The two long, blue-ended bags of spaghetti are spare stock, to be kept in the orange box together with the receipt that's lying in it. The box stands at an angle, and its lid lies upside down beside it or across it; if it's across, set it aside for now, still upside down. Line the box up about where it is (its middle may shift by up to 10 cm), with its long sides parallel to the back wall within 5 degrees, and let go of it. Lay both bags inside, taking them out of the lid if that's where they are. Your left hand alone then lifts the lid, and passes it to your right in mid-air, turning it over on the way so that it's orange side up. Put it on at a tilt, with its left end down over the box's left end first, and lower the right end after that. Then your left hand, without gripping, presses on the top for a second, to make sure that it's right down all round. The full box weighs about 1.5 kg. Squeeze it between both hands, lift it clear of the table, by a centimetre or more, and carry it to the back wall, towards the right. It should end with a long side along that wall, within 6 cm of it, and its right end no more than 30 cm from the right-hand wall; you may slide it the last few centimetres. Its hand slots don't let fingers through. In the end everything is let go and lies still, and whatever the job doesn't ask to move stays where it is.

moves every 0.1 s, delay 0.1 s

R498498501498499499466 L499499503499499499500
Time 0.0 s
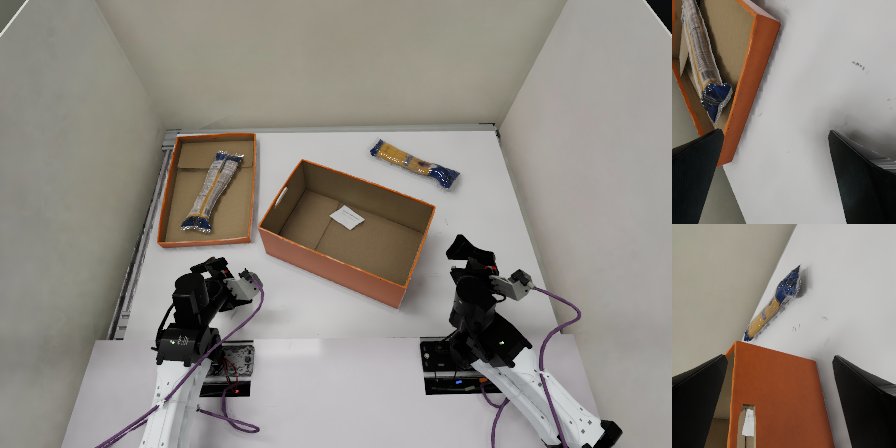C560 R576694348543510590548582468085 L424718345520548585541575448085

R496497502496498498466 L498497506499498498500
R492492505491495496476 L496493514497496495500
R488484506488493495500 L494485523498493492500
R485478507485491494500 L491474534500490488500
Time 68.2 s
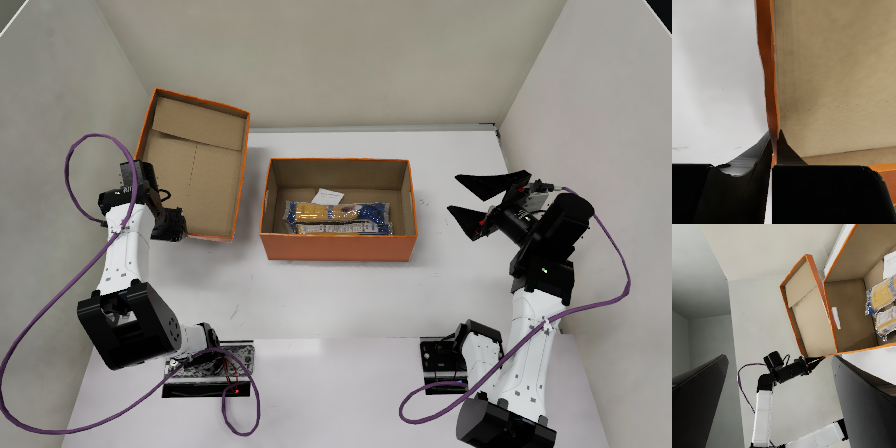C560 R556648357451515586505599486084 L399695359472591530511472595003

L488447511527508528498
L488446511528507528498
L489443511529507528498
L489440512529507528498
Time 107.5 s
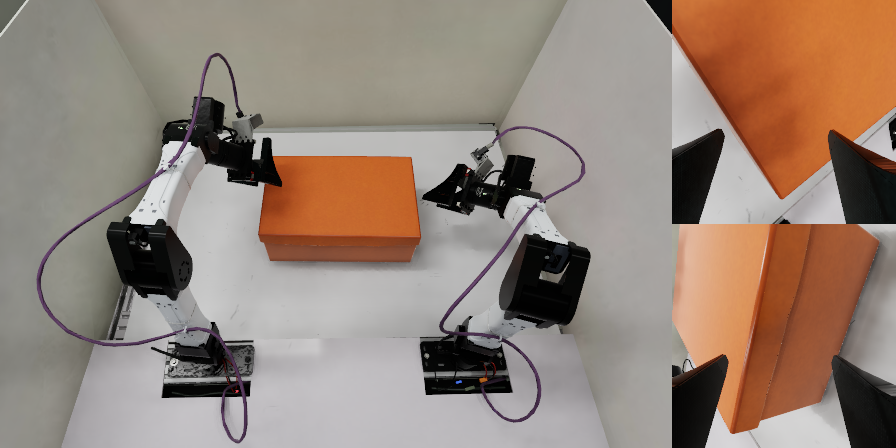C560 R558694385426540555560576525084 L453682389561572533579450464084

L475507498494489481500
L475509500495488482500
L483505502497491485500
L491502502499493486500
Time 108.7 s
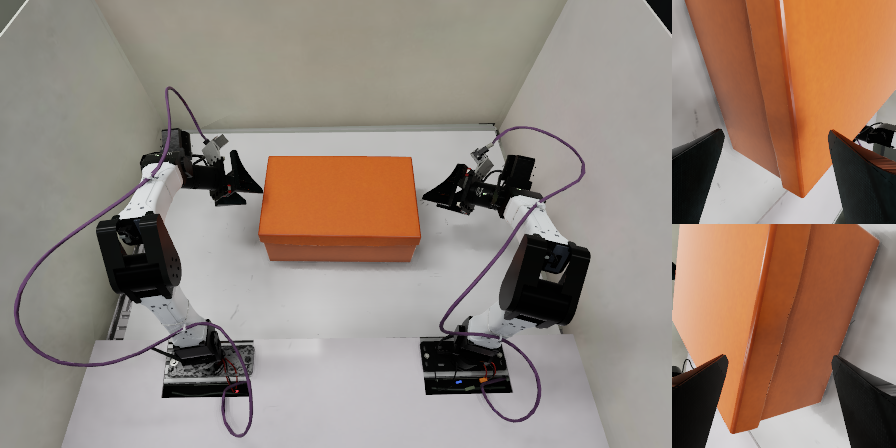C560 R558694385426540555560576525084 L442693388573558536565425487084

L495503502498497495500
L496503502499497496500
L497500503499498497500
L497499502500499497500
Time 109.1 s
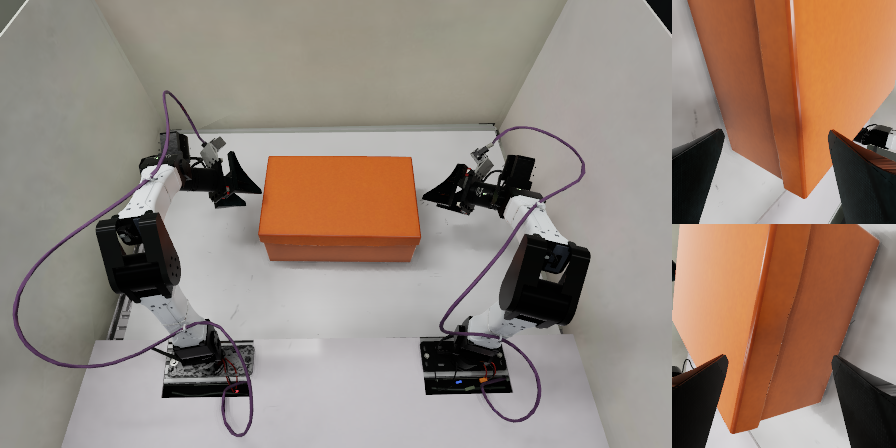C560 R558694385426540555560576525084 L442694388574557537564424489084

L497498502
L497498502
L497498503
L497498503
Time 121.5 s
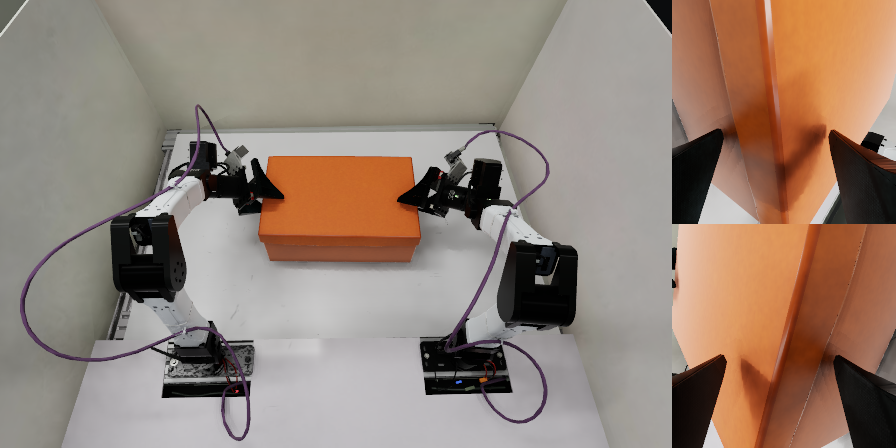C560 R543697385426540554559577524087 L455700387576555535561421493085

R482465488500485513500 L537455493500512484500
R484468490499486513500 L538458496500512485500
R485473490499486514500 L538462496499511485500
R484475490498485514500 L538465498498511486500
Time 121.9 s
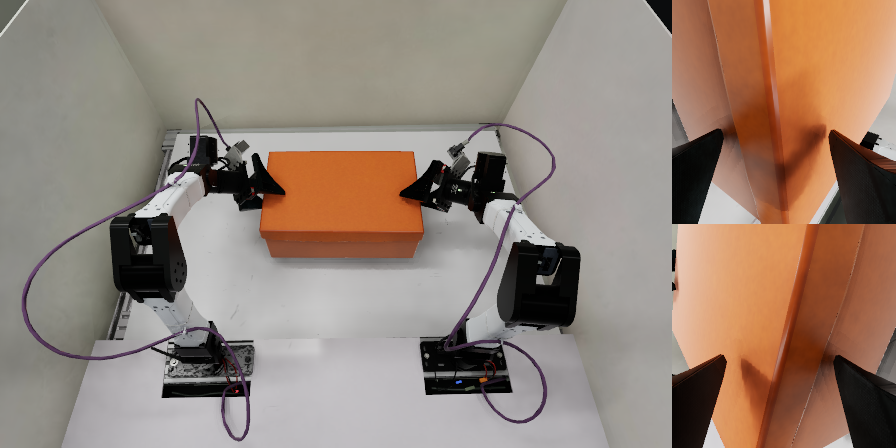C560 R545693387427540555560576524087 L457695389576554535560421492085

R483475490497484515500 L538467501498510487500
R481474487497484515500 L535471499498510487500
R478474484499483515500 L532474497499510487500
R475476479499483515500 L529477494499509488500
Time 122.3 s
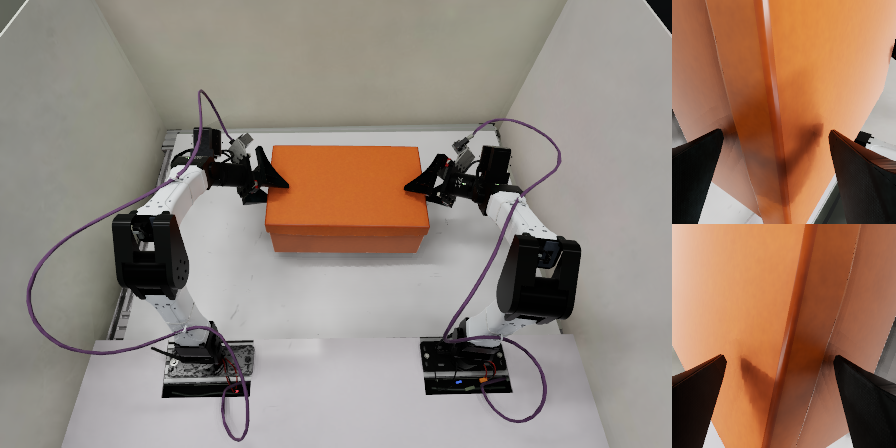C560 R547692390428542555561576522087 L460692390577554533559420492085

R474478478499483515500 L528478494499509488500
R474478478499483516500 L528478494499509488500
R474477479499483516500 L528478495500509488500
R474477479500483516500 L528478495500509488500
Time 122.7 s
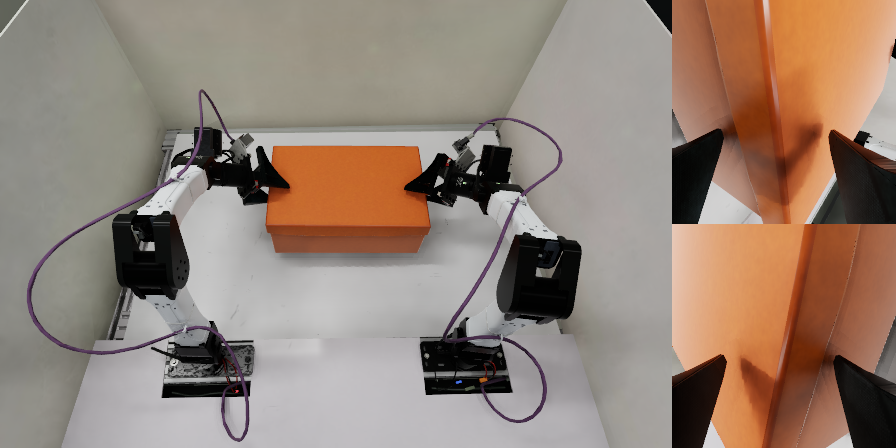C560 R547692390428542555561576522087 L460693390577554533559420493085

R474477479500483516500 L528478495500509488500
R475472488500483516500 L533478506500510488500
R477468496500482517500 L539479516501510488500
R480467505500483517500 L543478526502510489500
R480467508501483517500 L546476528503510490500
R479470505501483517500 L547473529504510490500
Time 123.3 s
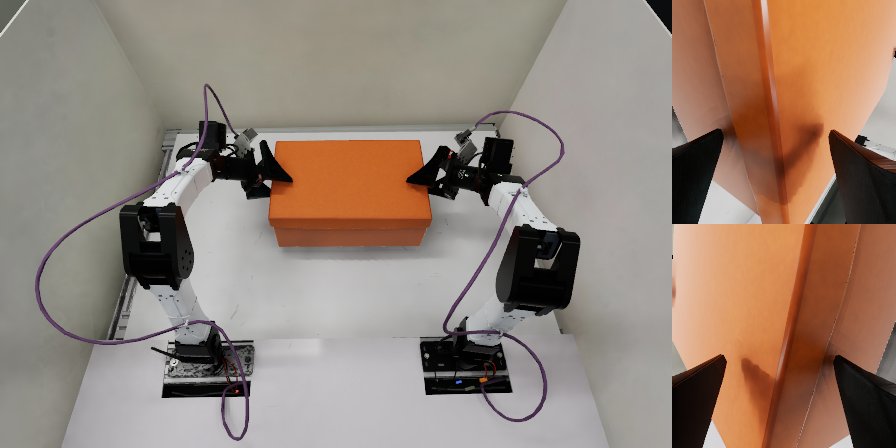C560 R550690397429542556561576522087 L463693398578554532559420493085

R477471503500482517500 L547471528504510490500
R476471503499482517500 L547471526504510490500
R475472504499483517500 L549471524504510490500
R475472504500483517500 L551471522505510490500
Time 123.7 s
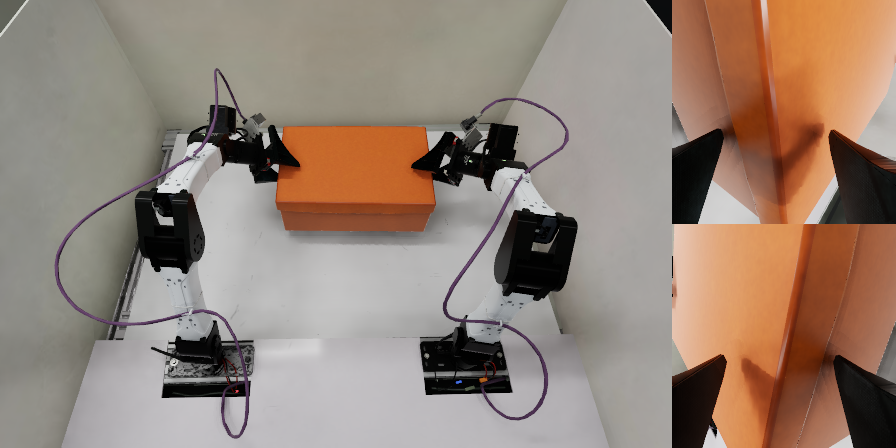C560 R554689407430541558562575522087 L466692410578554533560420490085

R475472504500484516500 L553470522505510490500
R474471506500485516500 L554469521506509490500
R474471507500486516500 L556468521506509490500
R469476513503486515500 L556472524509509490500
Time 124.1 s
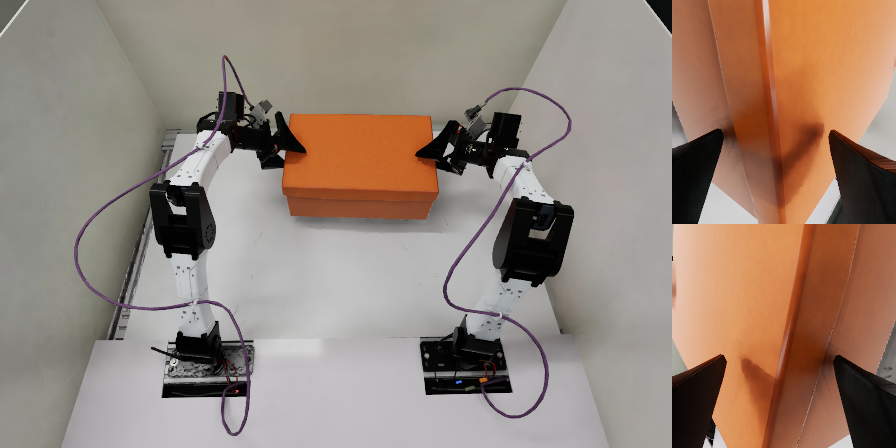C560 R557687416431540561563575522087 L470690420577553536560421488085

R465481518505486514500 L556476528512508489500
R461486522506486514500 L557481528514507489500
R457489524506486513500 L558483527514507489500
R453487525506487513500 L560480529517505489500
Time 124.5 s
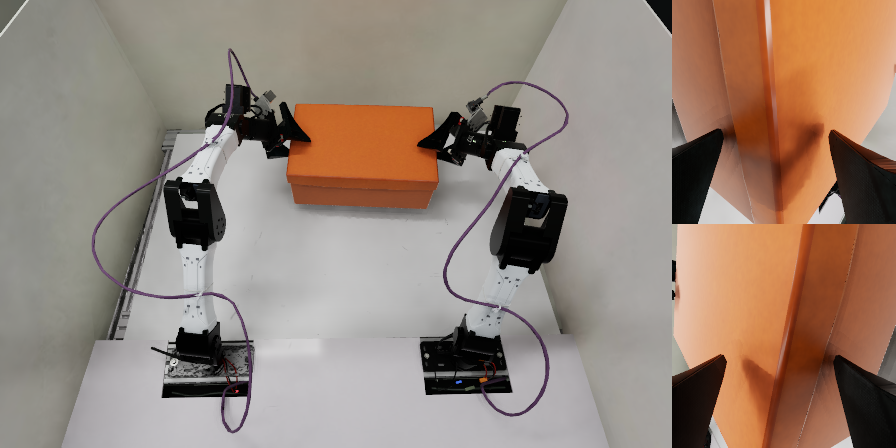C560 R559691426432537563562576522087 L472695432575552541561421488085

R450484526507488512500 L563475530521503489500
R449478515508488512500 L561466519520505489500
R448473502507486511500 L560460508518508488500
R450480497504487510500 L552473507515508491500
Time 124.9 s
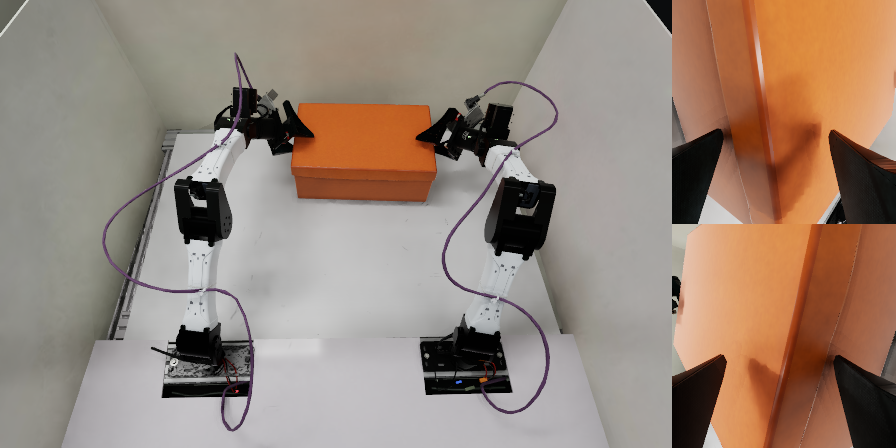C560 R561696436435535567562576520087 L473698440572549549562423487085

R453490498502488508500 L545486509512506493500
R455498500500490507500 L542494511511504495500
R468502502498491507500 L544497509509503496500
R481508503496493507500 L545500508508502497500
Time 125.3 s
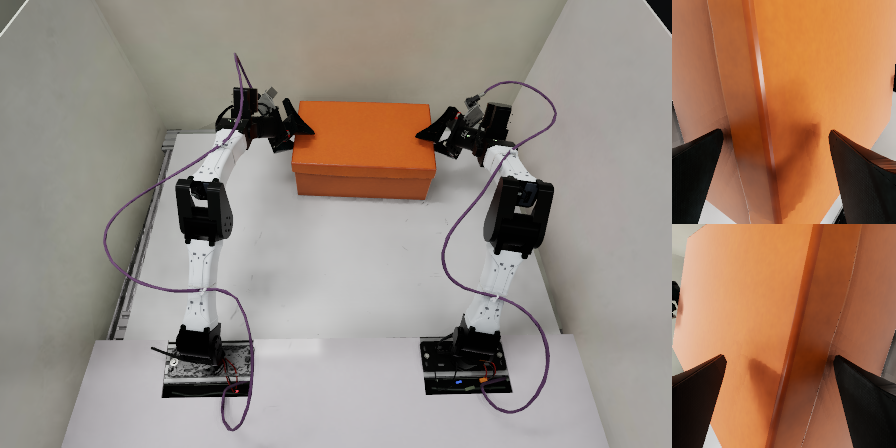C560 R561696438436535568562576520087 L473698443571548552562422487085

R493515504493494506500 L547504506507501497500
R492515500493494506500 L546504504506502497500
R494516501492493506500 L551504504507501497500
R496517502493492506500 L554504504507501497500
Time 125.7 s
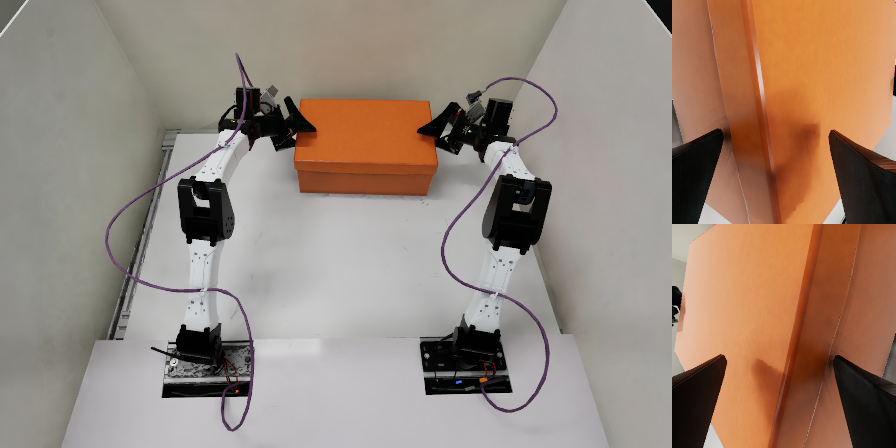C560 R563695441435534568561577520086 L475698445568547556563423488085

R499518505493491506500 L558503506507500496500
R501519506493490505500 L561503507507501496500
R492520497491489506500 L553506504505501497500
R482522488489489507500 L545509502503502497500
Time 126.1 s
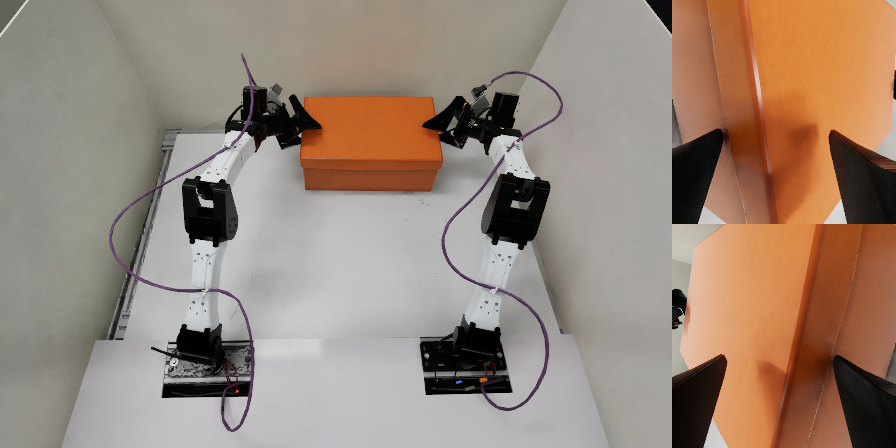C560 R567694447433533567560577522086 L479697447566545561563423488085

R480526483489491506500 L537513501502502498500
R482528483488493506500 L533516501501502499500
R485529484488493505500 L531518501501501500500
R486530484488494505500 L529520502
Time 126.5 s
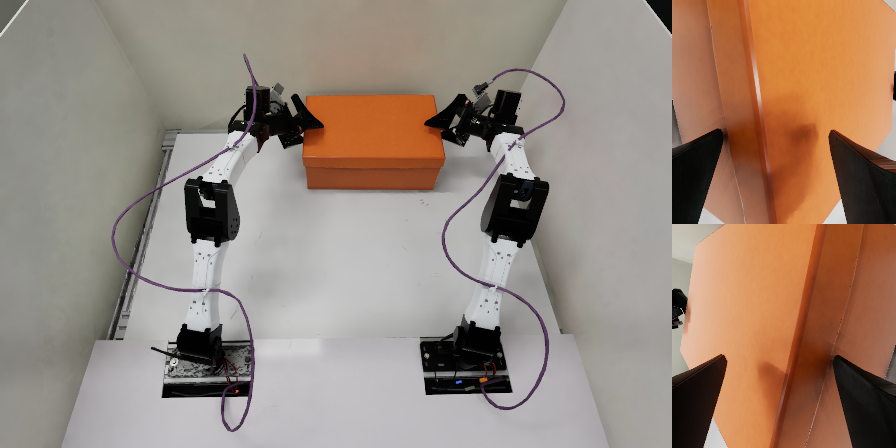C560 R568694447433533566560577522086 L479697448565545561563423489085

R488532485488495505500 L527522503500500501500
R490533486487496504500 L525524503
R492535486487496504500 L523526504499499502500
R492535486487497504500 L523526504
R492535486487497504500 L523526504
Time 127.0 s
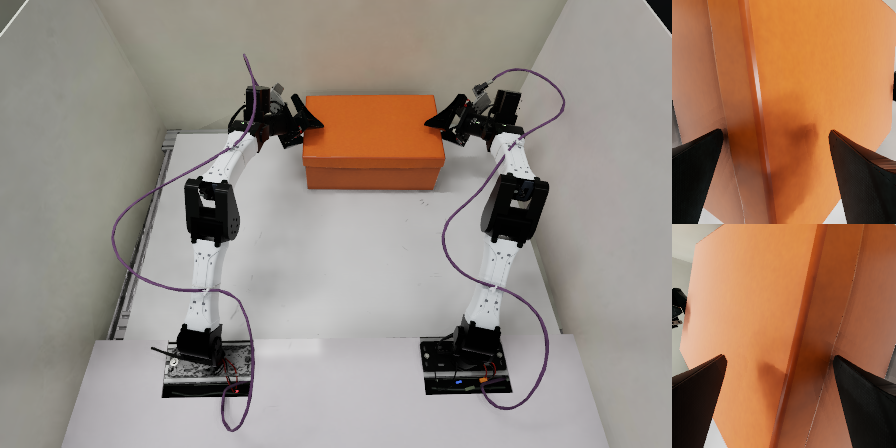C560 R568694447433533566560577523086 L479697448565545561563423490085

R492535486487497504500 L523526504
R492535486487497504500 L523526504
R492535486487497504500 L523526504
R492535486487497504500 L523526504
R492535486487497504500 L523526504
R492535486487497504500 L523526504
R492534487487497504500 L523526504
R492533487487497504500 L523526504
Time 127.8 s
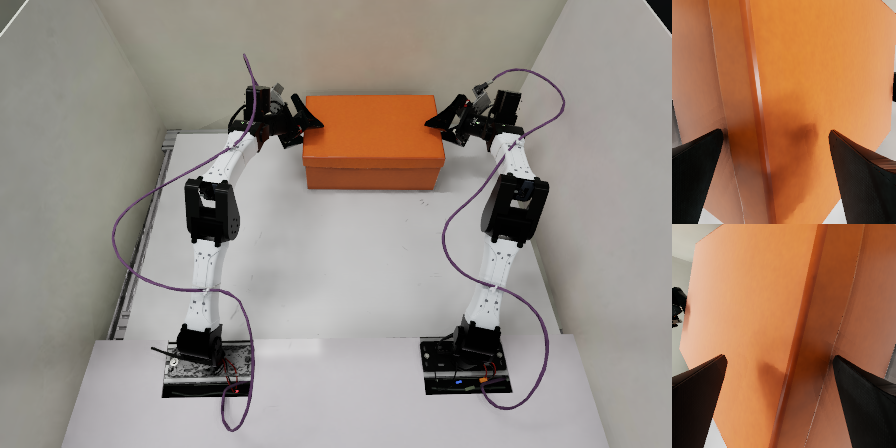C560 R568694447432532566559577523085 L479697448565545561563423490085

R492533487487497504500 L523526504
R492533487487497504500 L523526504
R501528491490500502500 L512527505499497504500
R510523495493502500500 L501528506498494505500
R523516498496506498500 L487529505497491507500
R535509502500509496500 L474529504495487508500
R540505503501511495500 L468529504495486509500
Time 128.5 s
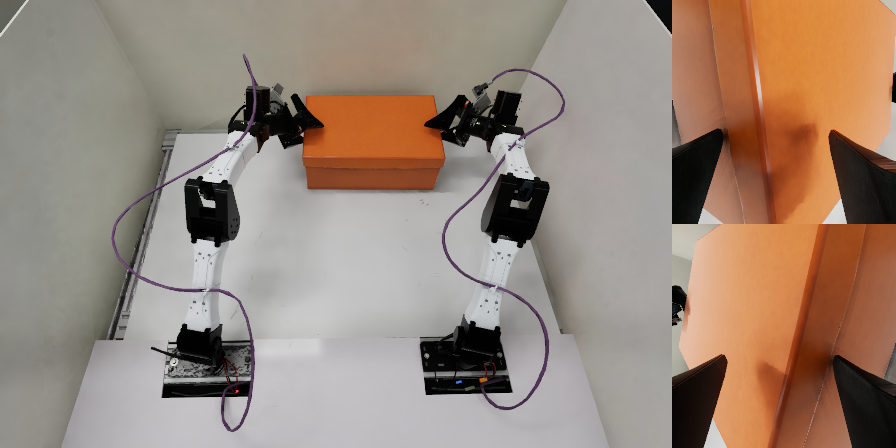C560 R568695446431532565559577523085 L479698447565546561563423491085

R549498500502514495500 L460521499496483509500
R556490496503517494500 L452508496499481509500
R560481487504519494500 L446499488500481509500
R561468483506519493500 L446491486502481508500
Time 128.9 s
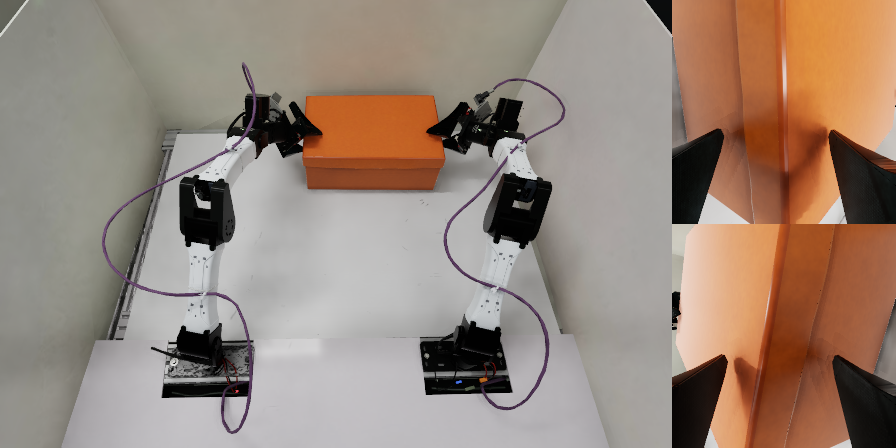C560 R572700442433535565558580517085 L477699439562550560563423499085

R552463488508517493500 L448492496504482508500
R546463487509515492500 L450493496505483508500
R542472484507514493500 L454497496504484508500
R538482480503513494500 L457505491502485508500
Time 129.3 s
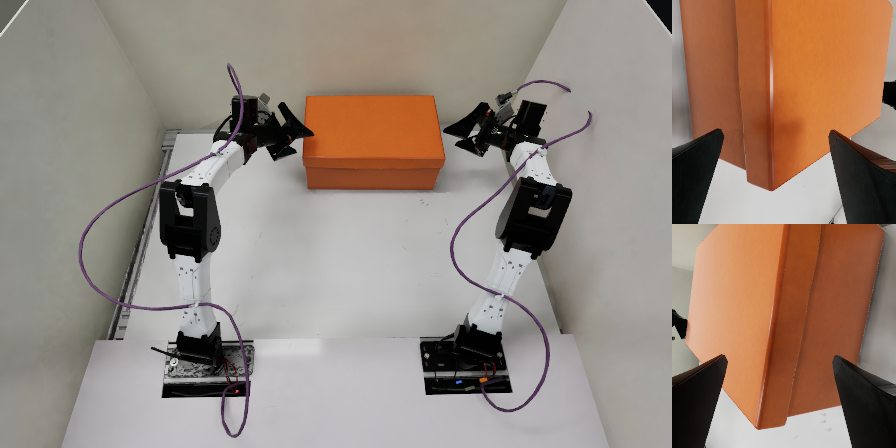C560 R579691435438533571560578516085 L472692432560548564563422499085

R538484483503512494500 L458505493502485508500
R536484488504512494500 L459505500502485508500
R535486489504511494500 L461507504502485508500
R533488490503511494500 L462511507501485508500
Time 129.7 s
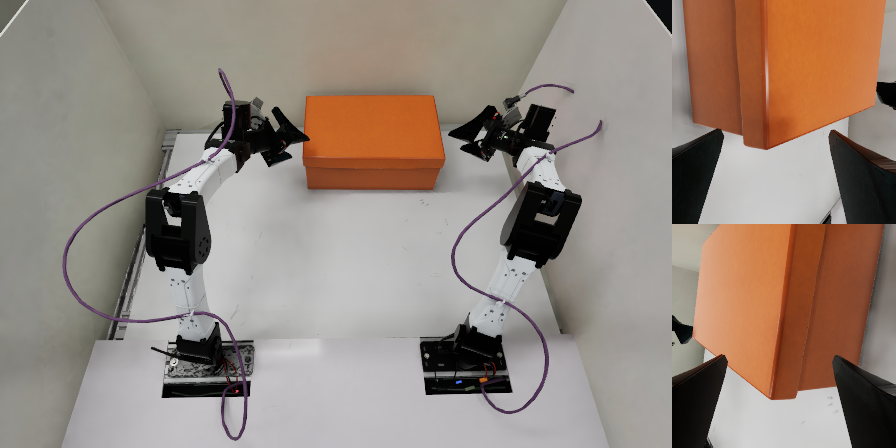C560 R582688429439533572560579514085 L470687425560546565562422499085

R531489492504510494500 L463515506500486508500
R530489493504510494500 L463516507500486508500
R531490493504510493500 L463515508500486508500
R531490494504510493500 L464514508501486508500
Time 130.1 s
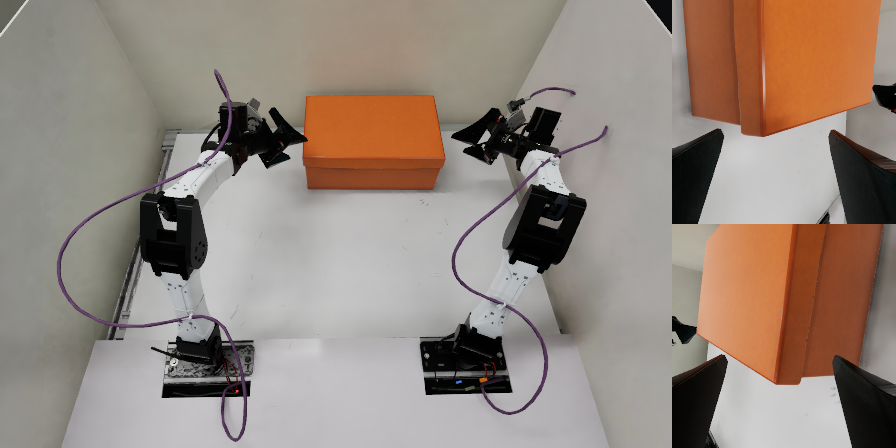C560 R582687426439532572559580514085 L469687423560546565562421499085

R531490494504510493500 L465513508501486508500
R530491495504510493500 L465515509501486508500
R529493498503510493500 L466516512500487509500
R528494500503510493500 L466517514500487509500
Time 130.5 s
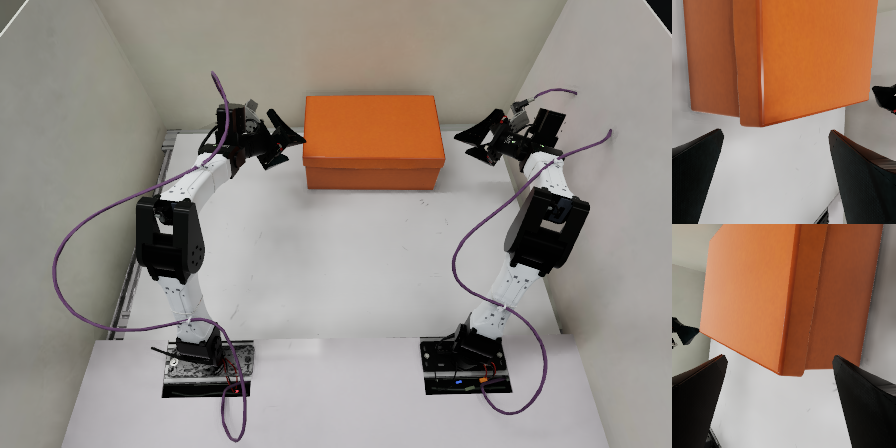C560 R583685425439532573559580514085 L468685421560545566561421499085

R528495501503509493500 L466519515500487509500
R528495501503509493500 L466519515499486509500
R528495501503509493500 L466519515500486509500
R528496501503510493500 L466519515500487508500
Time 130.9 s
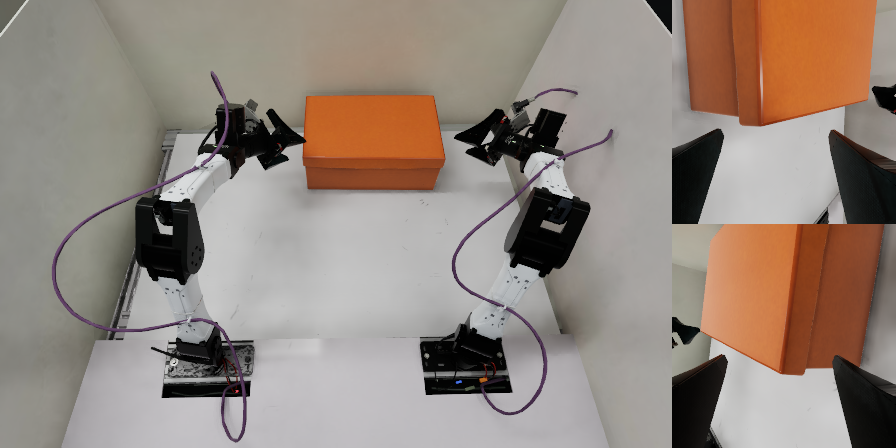C560 R583685424439532573559580514085 L468685421560545566561421499085

R528496501503510492500 L466519515500487509500
R526496502503509493500 L466519515500487509500
R522497503502508493500 L467519515499487509500
R521499503502508493500 L467519515499487509500
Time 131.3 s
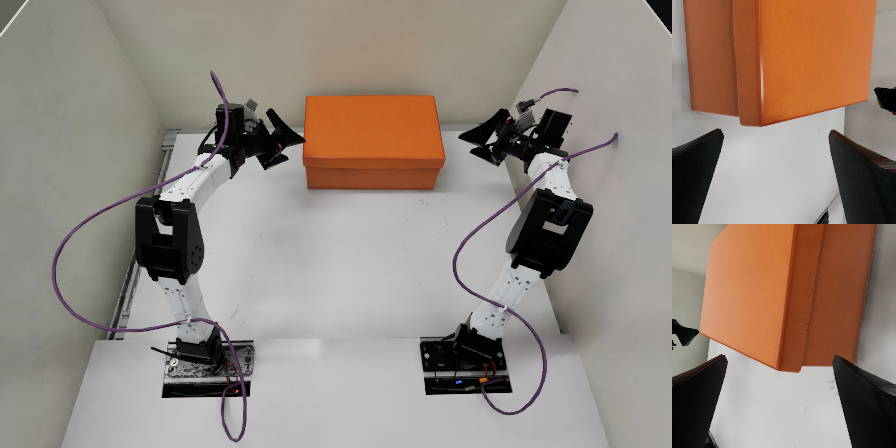C560 R586684424441531574560579514085 L468685421560545566561421499085

R520499503501508494500 L467519515499487508500
R520499503501508494500 L467519515499487509500
R519499503501508494500 L467519515499487509500
R519499503501508494500 L467519515500487509500
R519499503501508494500 L467518515499487508500
R520499503501508494500 L467519515499487508500
R520499503501508494500 L467519515499487509500
R517499503501508495500 L467519515500487509500
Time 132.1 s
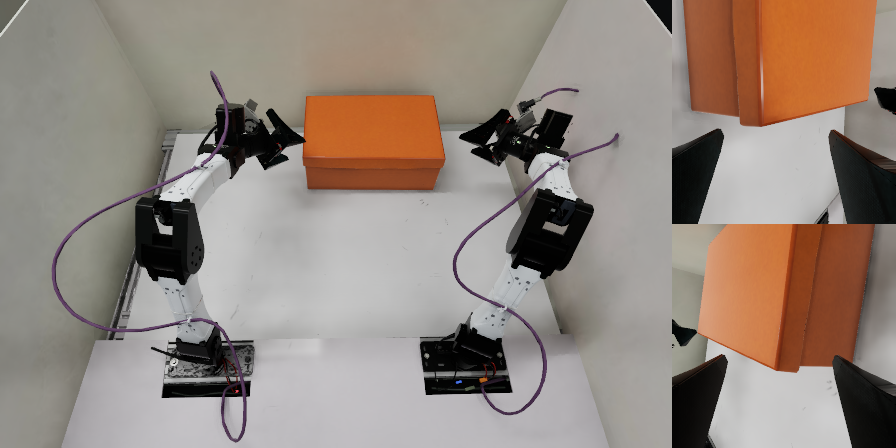C560 R586684424441531575560578515085 L468685421560545566561421499085

R515499503501507495500 L467519515500487509500
R515499503501507495500 L467519515499487509500
R515499503501507495500 L467519515499487508500
R515499503501507495500 L467519515499487508500
R515499503501507495500 L467519515499487509500
R515500503501507495500 L467519515500487509500
R515499503501507495500 L467519515500487509500
R513500502501506496500 L467519515499487509500
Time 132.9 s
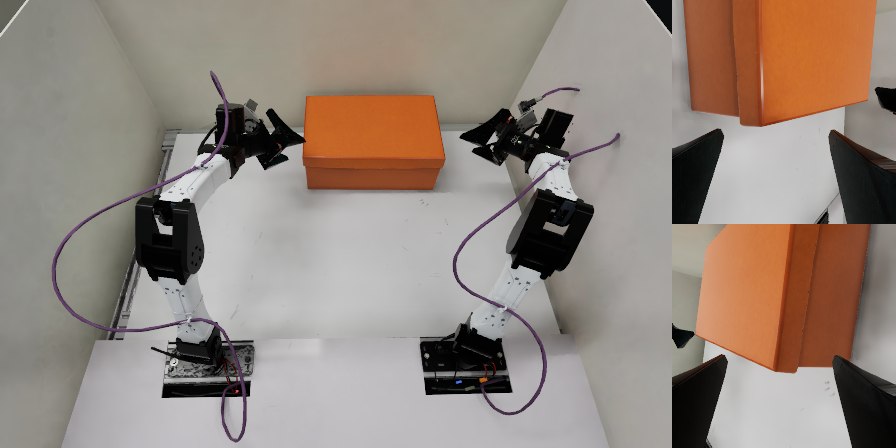C560 R587684424443532576562577514085 L468685421560545566561421499085

R511501502500505497500 L467519515499487509500
R510502502500505497500 L467519514499487508500
R510502502500505497500 L467519514499487508500
R510502502500505497500 L467519515499487509500
R510502502500504497500 L467519515500487509500
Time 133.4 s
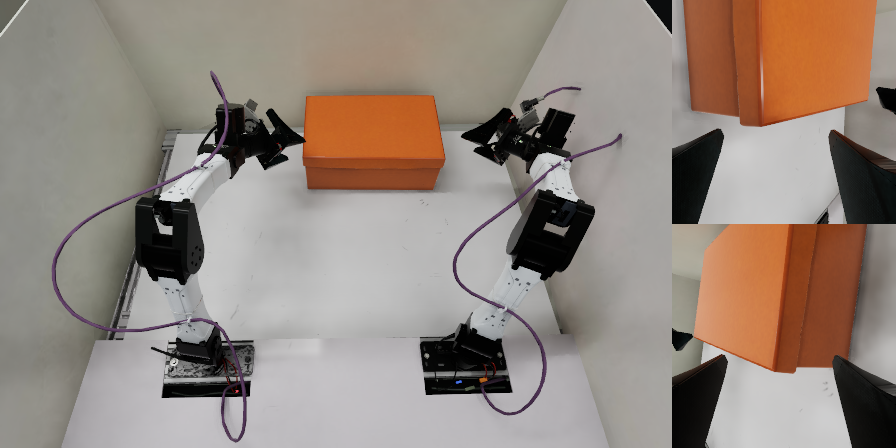C560 R588684424444532576562577513085 L468685421560545566561421499085

R510502502500504497500 L467519515500487509500
R509501502500504497500 L467519515499487509500
R507501501500503498500 L467519515499487508500
R506501501500503498500 L467519515499487508500
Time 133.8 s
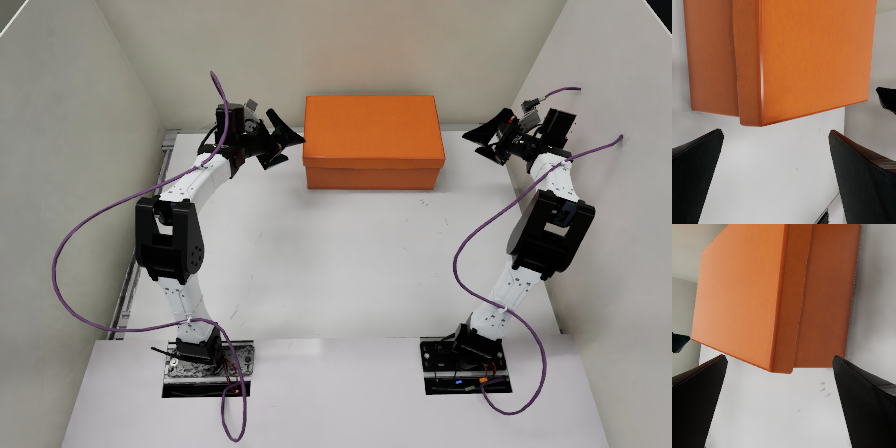C560 R589684424445533577563576512085 L468685421560545566561421499085

R506501501500503498500 L467519515499487509500
R506501501500503498500 L467519514500487509500
R506501501500503498500 L467519515500487509500
R505501501 L467519515499487509500
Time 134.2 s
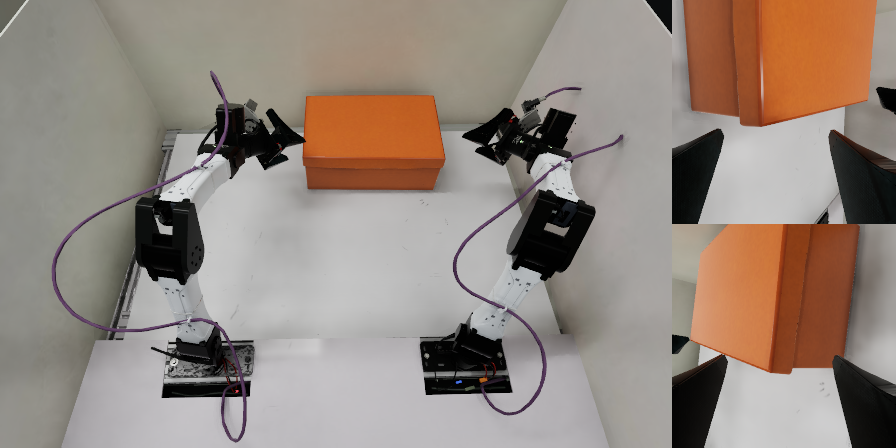C560 R589684424446533577564576512085 L468685421560545566561421499085

done
